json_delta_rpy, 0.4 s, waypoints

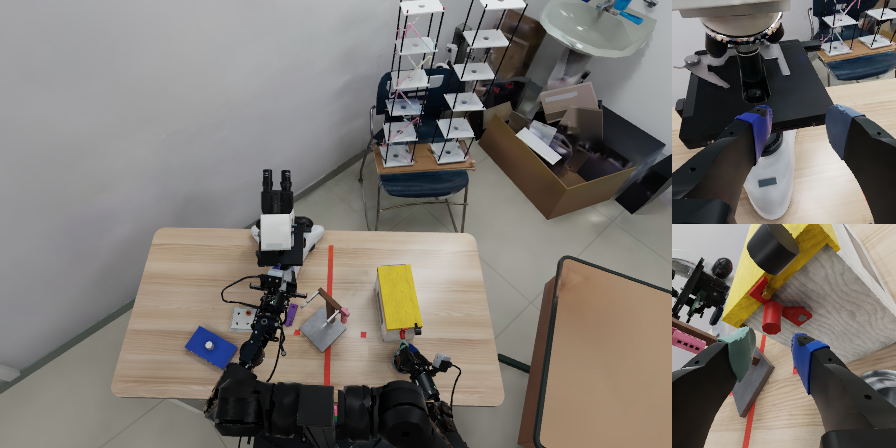R 225 -227 133, 93 31 -19, 9 -69 -72, 25. L 415 135 228, 97 -15 -20, -16 -99 -1, 36. Camera -104 -26 1325, 52 1 -85, 3 -100 1

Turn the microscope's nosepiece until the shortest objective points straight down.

{"right": {"position": {"x": 0.2, "y": 0.6, "z": 0.1}, "rotation": {"roll": 0.1, "pitch": -0.2, "yaw": -0.1}, "grip": 0.26}, "left": {"position": {"x": 22.1, "y": -7.3, "z": -3.1}, "rotation": {"roll": -0.5, "pitch": -3.3, "yaw": 4.2}}}
